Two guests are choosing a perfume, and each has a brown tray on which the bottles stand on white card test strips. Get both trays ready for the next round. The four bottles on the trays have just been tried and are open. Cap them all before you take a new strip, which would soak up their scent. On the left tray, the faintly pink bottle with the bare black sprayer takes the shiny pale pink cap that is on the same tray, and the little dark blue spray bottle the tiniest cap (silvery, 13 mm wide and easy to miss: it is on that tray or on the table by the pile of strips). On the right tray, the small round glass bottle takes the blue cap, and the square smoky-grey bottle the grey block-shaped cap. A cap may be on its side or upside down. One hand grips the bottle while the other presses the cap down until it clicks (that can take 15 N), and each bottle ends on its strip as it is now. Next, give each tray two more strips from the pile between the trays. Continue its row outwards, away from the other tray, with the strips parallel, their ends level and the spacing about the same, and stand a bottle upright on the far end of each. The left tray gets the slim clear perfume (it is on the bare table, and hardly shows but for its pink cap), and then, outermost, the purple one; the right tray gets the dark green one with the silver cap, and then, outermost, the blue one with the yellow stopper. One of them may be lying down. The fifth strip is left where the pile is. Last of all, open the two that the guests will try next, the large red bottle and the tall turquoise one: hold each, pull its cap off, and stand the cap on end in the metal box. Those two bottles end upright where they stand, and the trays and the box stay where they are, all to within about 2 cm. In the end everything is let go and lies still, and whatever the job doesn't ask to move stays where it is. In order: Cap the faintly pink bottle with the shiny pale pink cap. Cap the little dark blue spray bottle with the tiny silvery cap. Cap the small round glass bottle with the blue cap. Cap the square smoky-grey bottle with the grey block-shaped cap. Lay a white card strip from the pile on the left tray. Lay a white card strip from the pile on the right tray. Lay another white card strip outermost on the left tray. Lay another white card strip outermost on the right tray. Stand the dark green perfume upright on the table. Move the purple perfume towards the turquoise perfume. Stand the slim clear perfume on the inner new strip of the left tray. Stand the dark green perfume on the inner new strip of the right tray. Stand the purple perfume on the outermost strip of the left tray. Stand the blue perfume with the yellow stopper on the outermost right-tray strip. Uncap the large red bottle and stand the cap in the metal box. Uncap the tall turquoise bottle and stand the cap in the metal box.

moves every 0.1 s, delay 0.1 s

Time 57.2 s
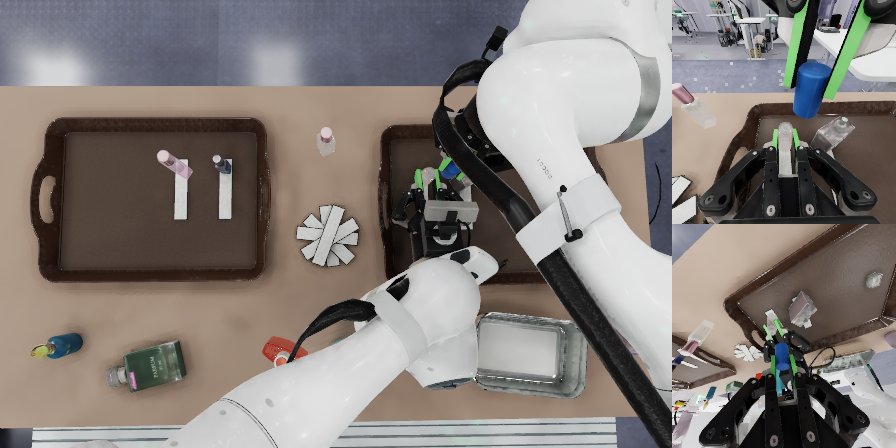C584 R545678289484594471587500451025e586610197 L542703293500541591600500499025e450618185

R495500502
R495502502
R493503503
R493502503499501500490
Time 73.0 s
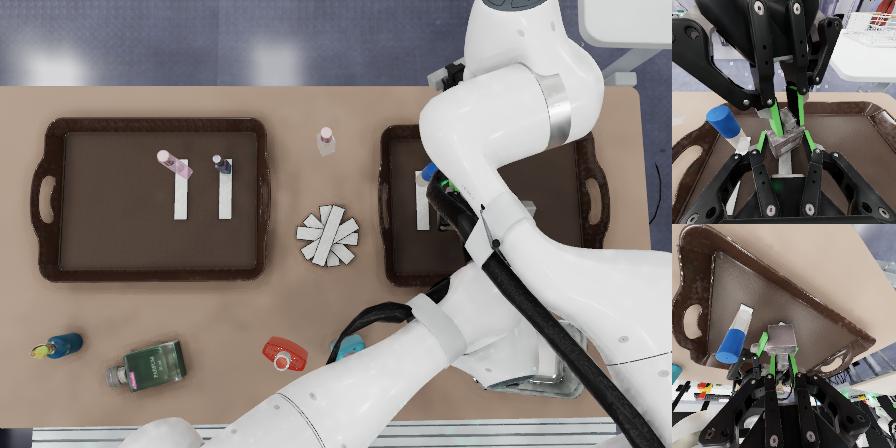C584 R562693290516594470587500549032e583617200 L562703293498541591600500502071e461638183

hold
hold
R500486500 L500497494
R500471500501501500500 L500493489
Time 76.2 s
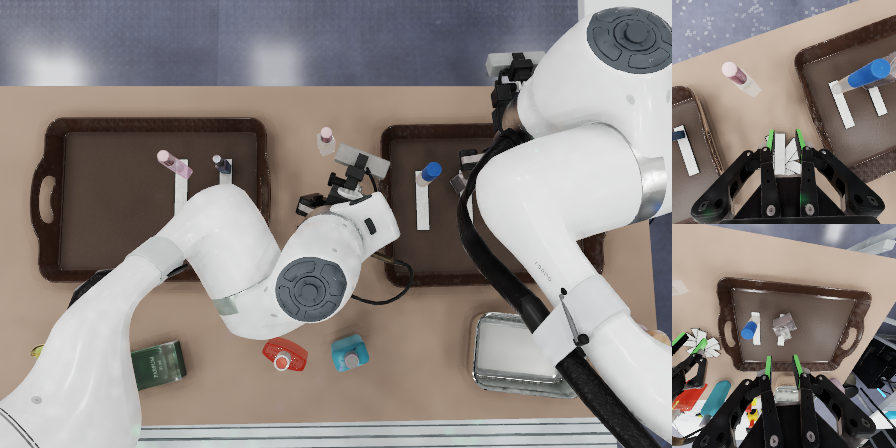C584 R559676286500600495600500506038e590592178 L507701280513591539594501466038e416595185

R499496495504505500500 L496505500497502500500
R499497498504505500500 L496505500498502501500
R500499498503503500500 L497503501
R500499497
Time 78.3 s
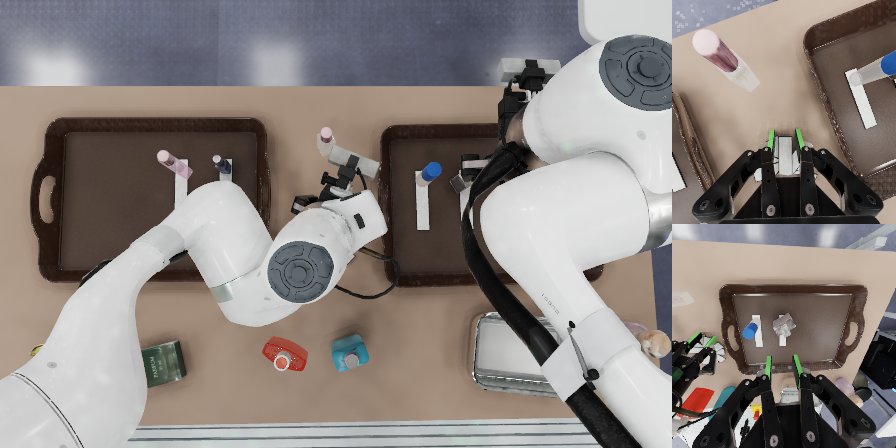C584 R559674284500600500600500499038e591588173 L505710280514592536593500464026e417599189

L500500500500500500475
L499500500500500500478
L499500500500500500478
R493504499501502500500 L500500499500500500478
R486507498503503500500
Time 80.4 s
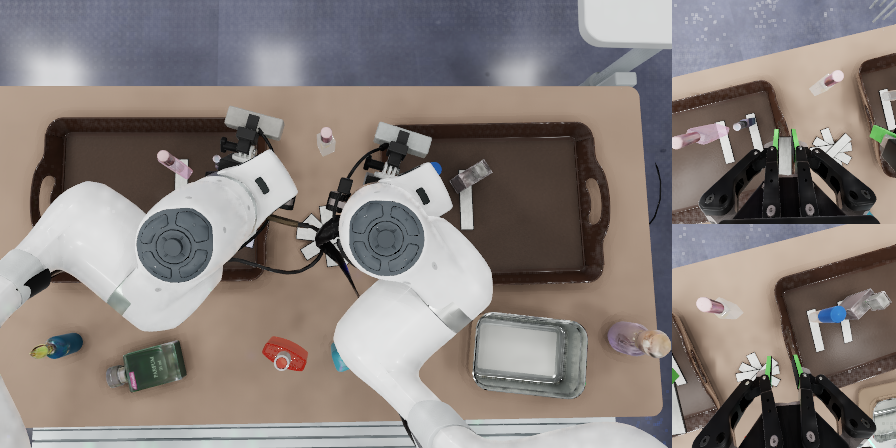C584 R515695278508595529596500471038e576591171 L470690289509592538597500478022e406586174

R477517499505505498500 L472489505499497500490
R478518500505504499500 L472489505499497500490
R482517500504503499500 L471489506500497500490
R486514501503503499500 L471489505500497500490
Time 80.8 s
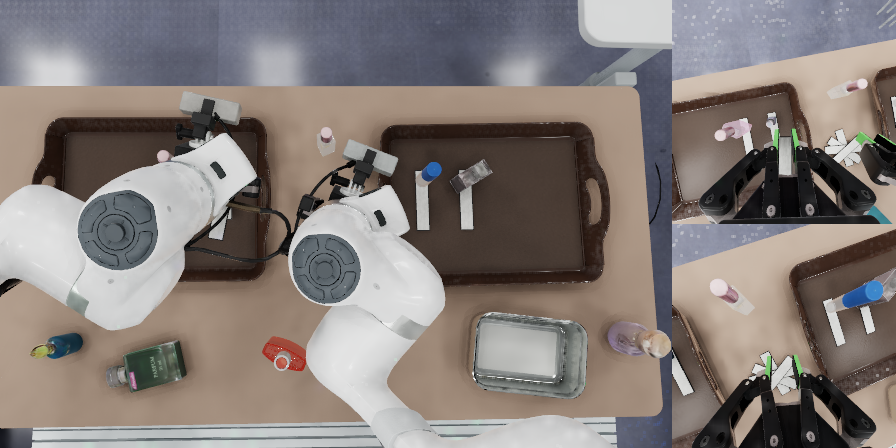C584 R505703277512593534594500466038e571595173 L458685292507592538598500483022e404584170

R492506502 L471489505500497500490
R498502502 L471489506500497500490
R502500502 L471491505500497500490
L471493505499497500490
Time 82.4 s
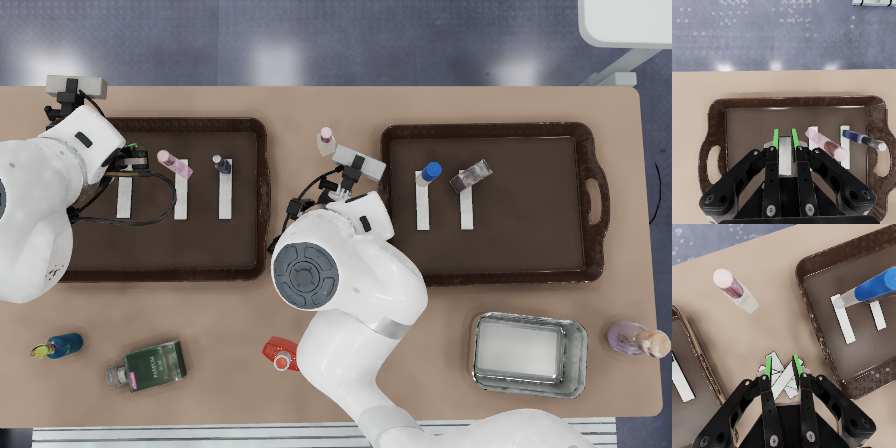C584 R504704277513593535593500464038e568597174 L417697301501592538600500499022e395586175

L496513502
L493517502
L494514502
L498505501
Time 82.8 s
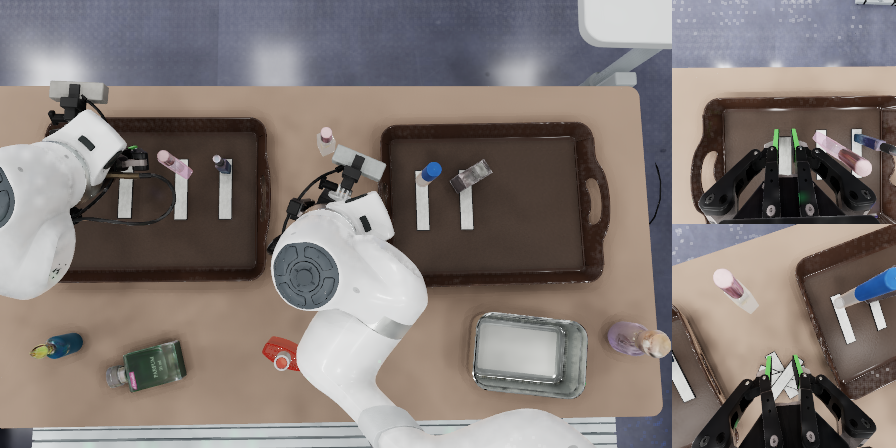C584 R504704277513593535593500464038e568597174 L414703302501592538600500499022e394587177

L500504501
L500506501
L499509501
L499508501500499500490
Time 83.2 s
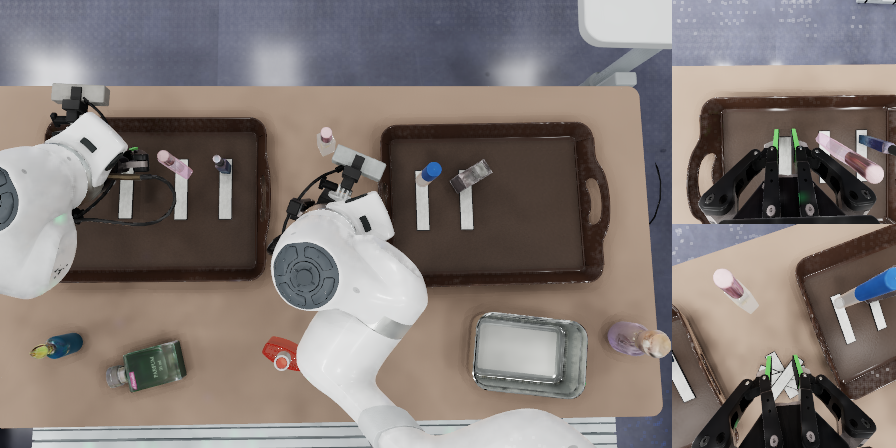C584 R504704277513593535593500464038e568597174 L414705302501592538600500499022e394588179

L500507501
L500507501
L500505502
L500502502
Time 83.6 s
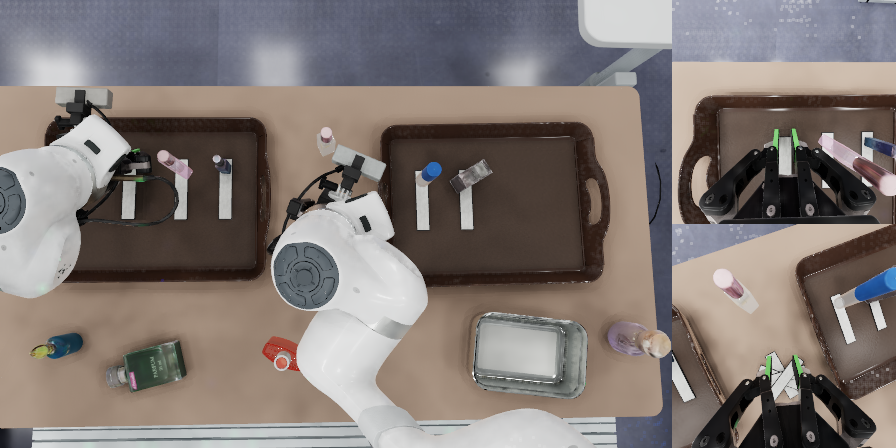C584 R504704277513593535593500464038e568597174 L414708302500592538600500500022e394589180

hold
hold
hold
hold
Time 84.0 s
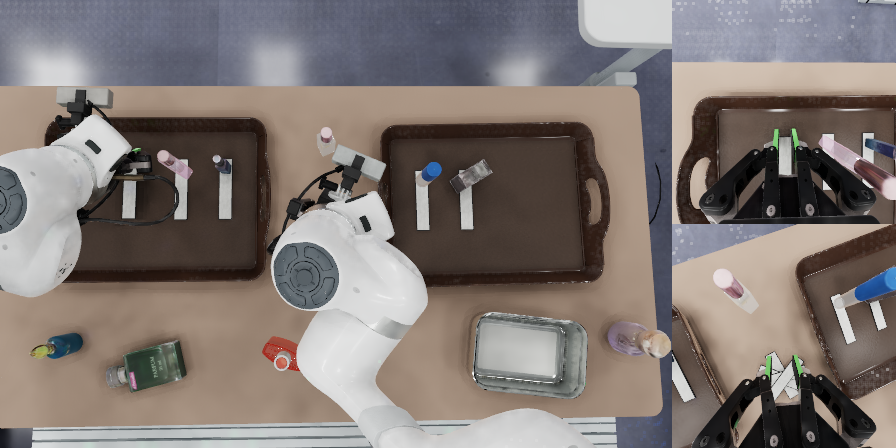C584 R504704277513593535593500464038e568597174 L414707302500592538600500500022e393589181

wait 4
R502498499501505499500 L500505500
R505497498502510499500 L499510499
R508494497503515498500 L500510500
R509493496504518497500 L500506500
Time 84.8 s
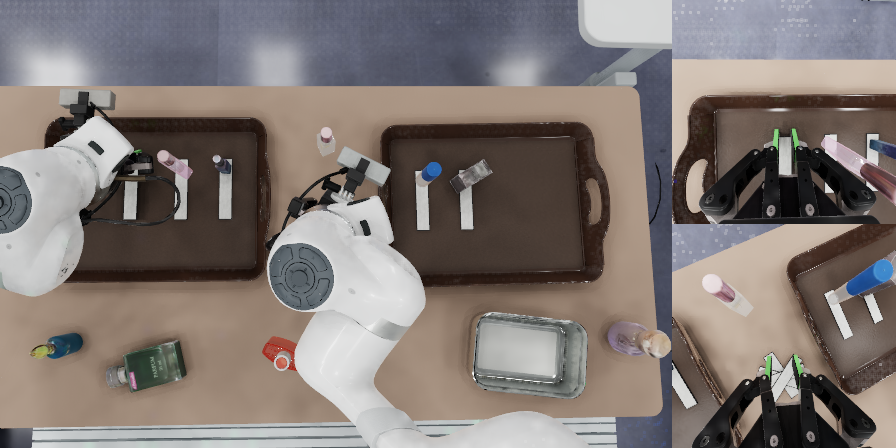C584 R505704276518592535588501452038e567597173 L414710302500593538600500500022e393590181

R510492496504518496500
R509492496504518496500 L500499500
R510493497504518497500 L500499500500500500514
R510493498504518496500 L500499500500500500509
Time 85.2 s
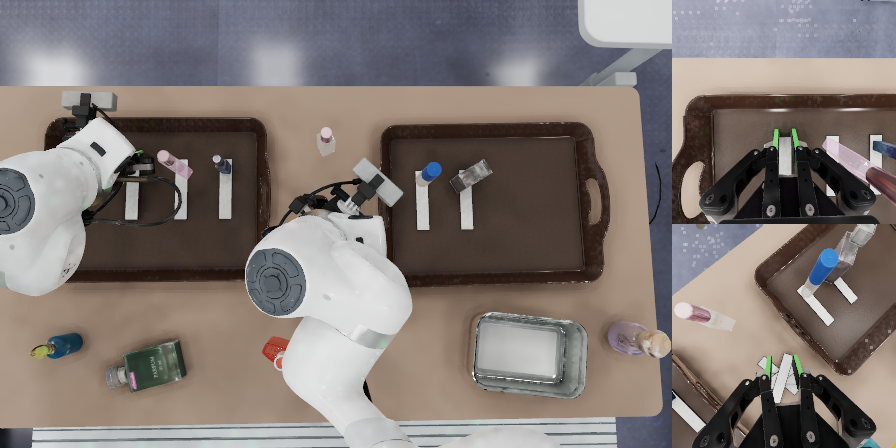C584 R509701274531589533571501430038e565597172 L414711302500592538600500500022e393591182

R509496497503519496500 L500500500500500500509
R508498497503519496500
R505509498501511497500 L502485499
R502516499500504498500 L504470498500502500500
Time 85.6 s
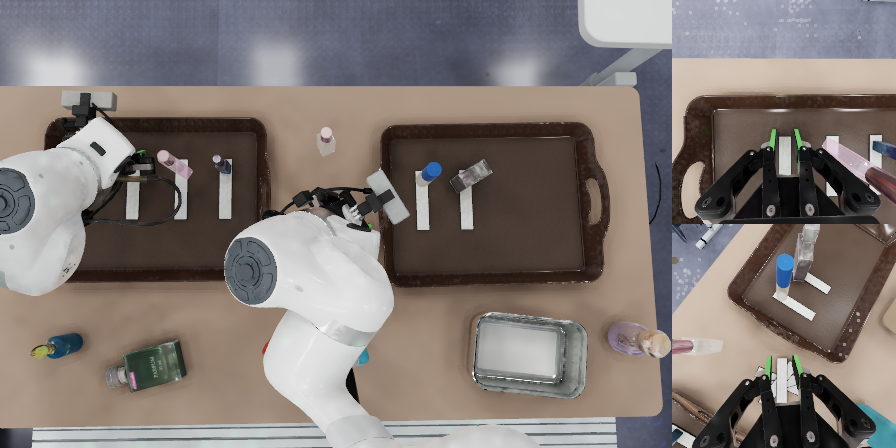C584 R513701273543586527553500415038e561600172 L414709302500592539600500500031e394589180

R501520500 L504463497
R500515501 L508467494498504500500
R501511500 L513472494498507500500
R501507500 L514475495498506499500
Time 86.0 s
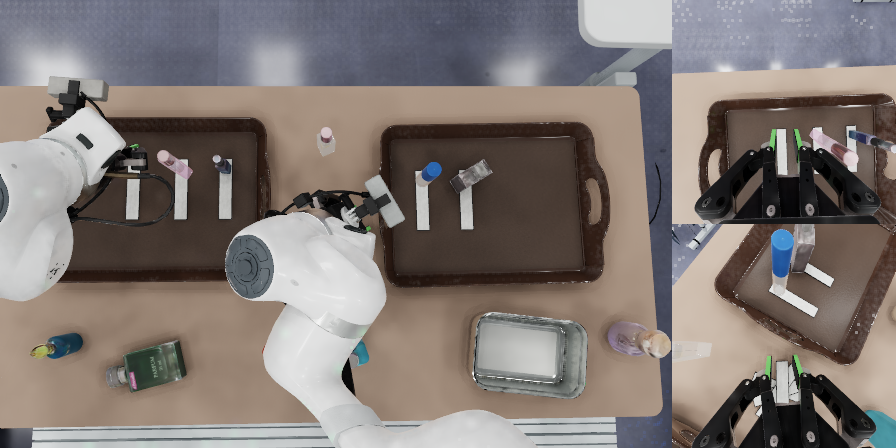C584 R513708273543586526552500415038e559602174 L418695301502593537600501493031e395586174

R500508501 L505486497
R500508501
R500505501501500500462 L506490498500504500500
R501500501501500500462 L515475495500508500500
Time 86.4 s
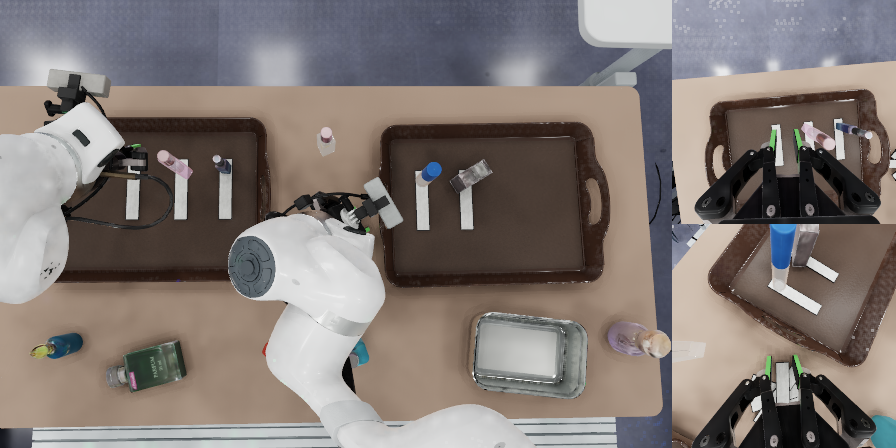C584 R513712273543586526552500415036e559603174 L420690300504593537599501489031e397583170

R501497501501500500465 L517470492499507500500
R501498500501500500475 L518480491498508500500
R501499499501500499478 L523491492498511500500
R501499499500501499478 L529496490497513500500
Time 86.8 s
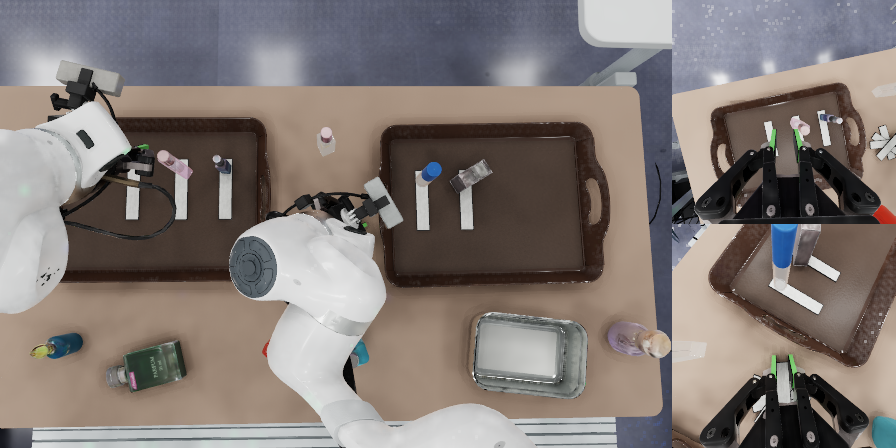C584 R513712273543586527552500415023e559603174 L429681297508594535597501476031e399582166

R501498500500501500478 L529497489497514500500
L529499489498514500500
L528500490498514500500
R500497499 L529503489498513500500
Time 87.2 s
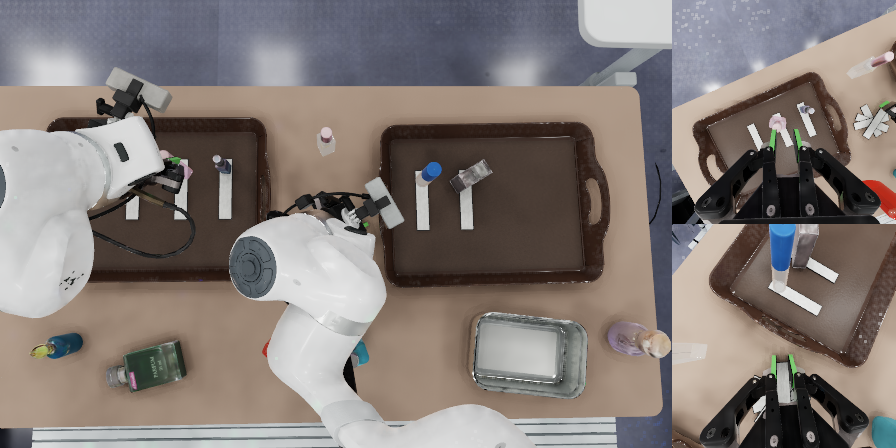C584 R513711273543586526552500414023e559603174 L441681292513595529590501456031e401582166

R499492499 L529504490498513500500
R503479501500499500490 L525507492498512500500
R506468502500497500490 L521507494498510500500
R508465502 L518506495499509500500
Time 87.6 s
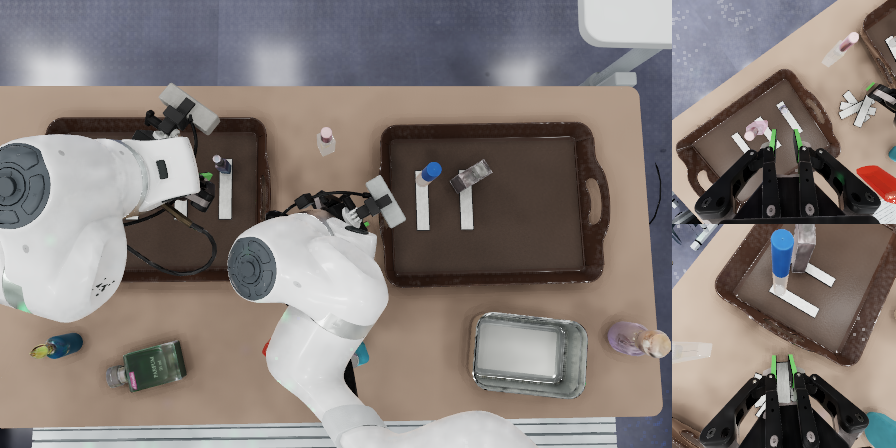C584 R514703274542586528554501416023e561600172 L452683288517595524581500441031e402582167

R516473504500495499490 L522507493499510501500
R522481507500491499490 L526508491498512501500
R527485510500489500490 L529510491498513501500
R528486509500489501490 L527510492498513501500
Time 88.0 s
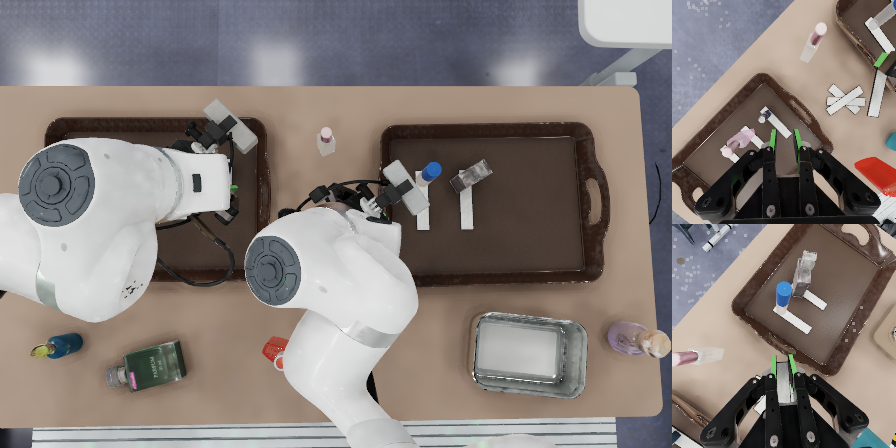C584 R521693276539586532563500422023e568594169 L462686284520596519570500428031e403584171

R528488509500489500490 L527510491499513502500
R528489509500489500490 L528508491499513502500
R528487509501489500490 L527508491499513501500
R527487509501489500490 L527509491498513501500
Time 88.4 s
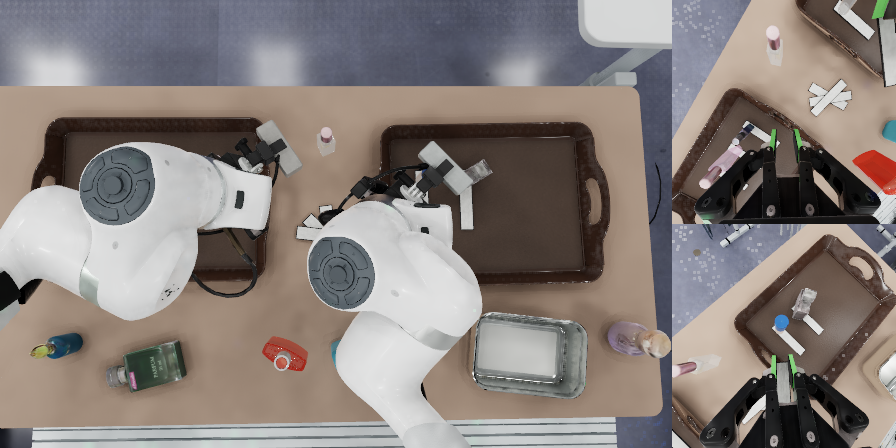C584 R533688280534586538575500434023e576588165 L474690280520597514554501416031e404586175

R527488509500489500490 L527510492498513501500
R528488510500489500490 L528509492499513502500
R529490510500488501490 L528509492499513502500
R529493509500488501490 L528509491499513502500
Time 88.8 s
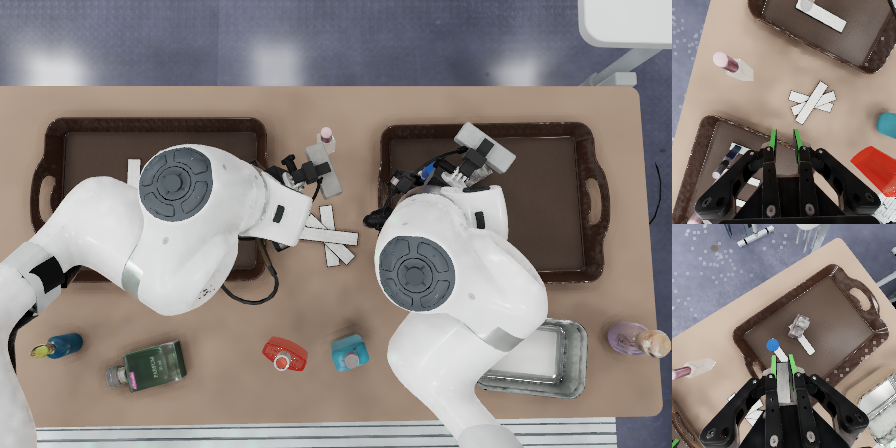C584 R545683284527586543585500447023e584585162 L485694275520598508537500407031e406590180

R529498509500488500490 L528509491499513501500
R529500510500488500490 L527509492499513501500
R529502510500488501490 L527509492500513502500
R530502510500488501490 L528509492500513502500
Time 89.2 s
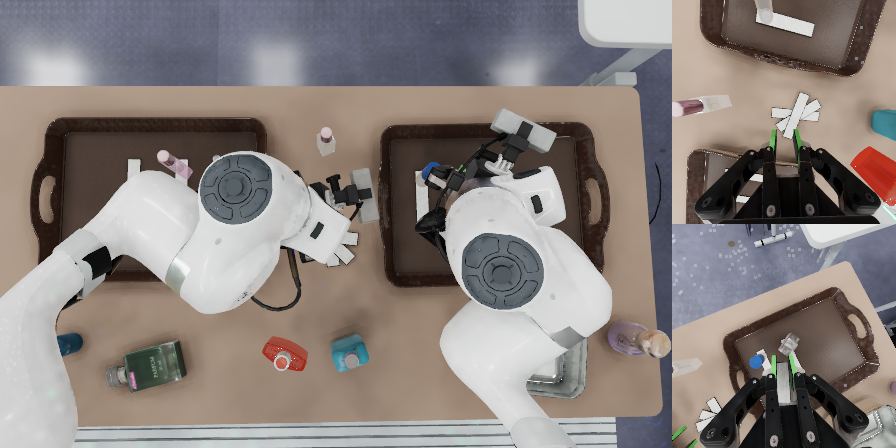C584 R557683289519586547593500463023e590583160 L497698271519598504517500402031e410594185

R529502509500488501490 L528509491500513502500
R527502509500488501490 L526509492499513502500
R527506509500488501490 L526508493499512502500
R527510509500488500490 L526508493500512502500
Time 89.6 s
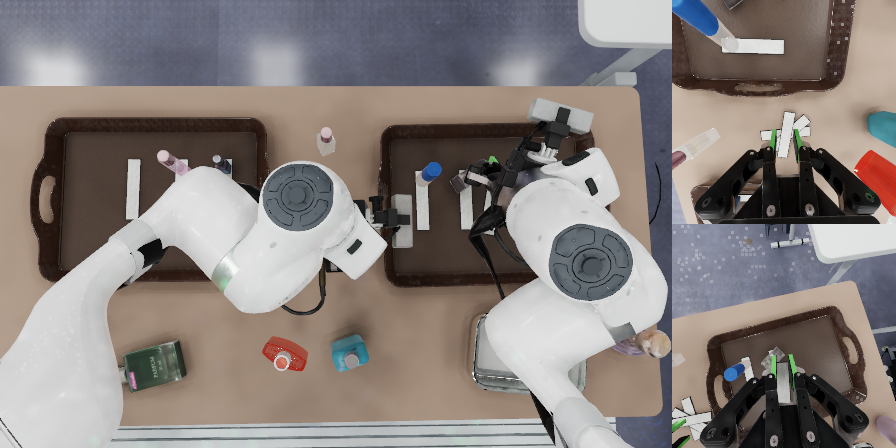C584 R569684293510586550598500481023e594582161 L508702267516599500498500400031e415599190

R522519508500490500490 L520506495500509501500
R518524508500492501490 L514505497500506501500
R514527507500493501490 L505502500500503501500
R513525506500494501490
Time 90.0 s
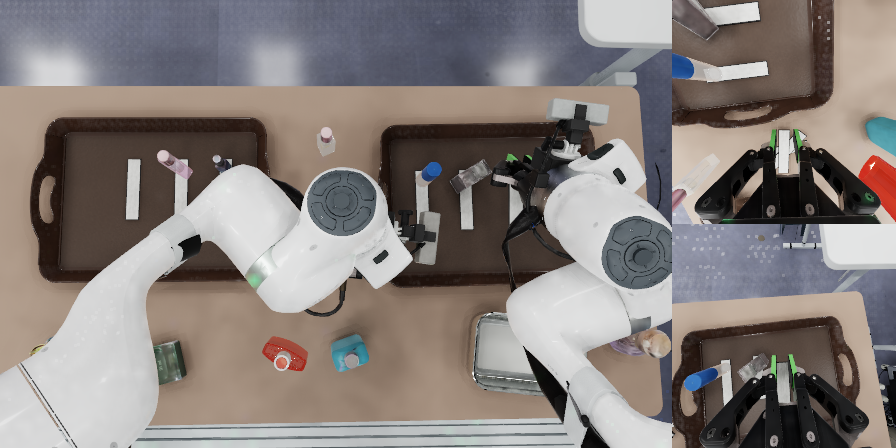C584 R578693295503586550600500494023e594584164 L515704265515599498488500401031e419603192

R508515504500497500490
R505513504500497500490
R504513503
R507516504500498501490
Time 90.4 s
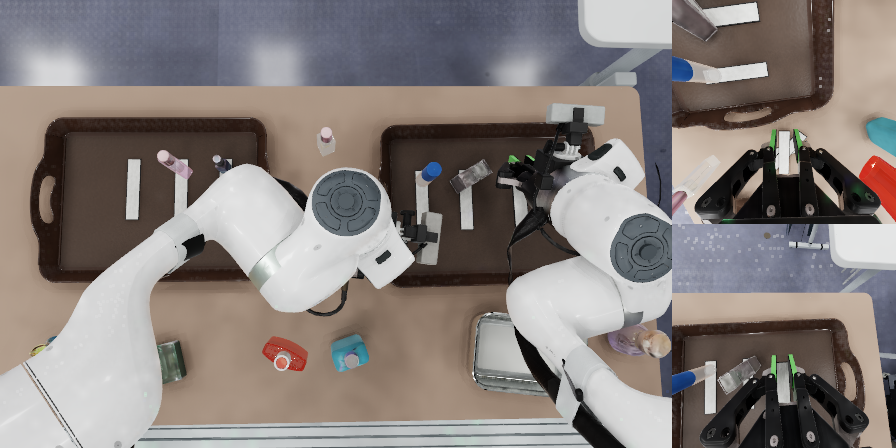C584 R581699297501587550600500498023e594586169 L515704265514599499489500401031e419603192

R505514503500498501490
R501506502
R500505501
R499506501
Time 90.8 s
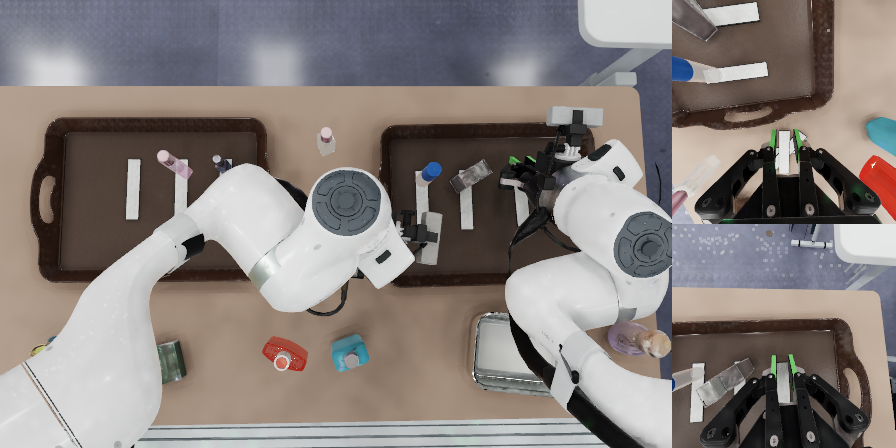C584 R582703297499587550600501500023e594587172 L515704265514599499489500401031e419603192

R500508501
R501508501
R501507501
R500507501501499500490
